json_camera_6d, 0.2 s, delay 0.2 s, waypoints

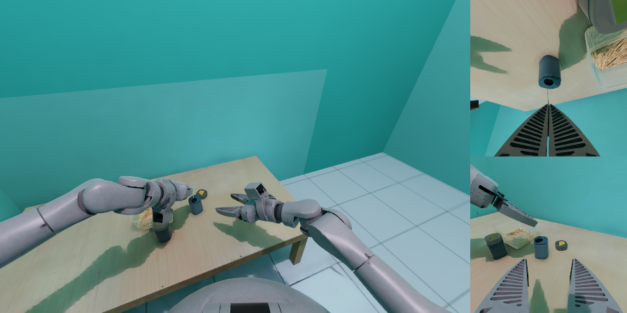R -35 185 754, -72 6 70, 61 -44 66, 83. L -185 141 783, 20 14 97, -97 -13 22, 0. Base. Camera 685, -1 -84 -54
{"right": {"position": [-0.035, 0.185, 0.754], "rotation": [-0.344, -0.898, -0.275, 0.608, -0.436, 0.663], "gripper": 0.083}, "left": {"position": [-0.185, 0.141, 0.783], "rotation": [-0.155, 0.982, -0.106, -0.968, -0.130, 0.215], "gripper": 0.000}, "base": [0.000, 0.000, 0.000]}

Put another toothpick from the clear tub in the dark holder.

{"right": {"position": [-0.035, 0.184, 0.754], "rotation": [-0.347, -0.895, -0.280, 0.608, -0.441, 0.660], "gripper": 0.083}, "left": {"position": [-0.184, 0.166, 0.796], "rotation": [-0.141, 0.984, -0.112, -0.971, -0.115, 0.209], "gripper": 0.000}, "base": [0.000, 0.000, 0.000]}
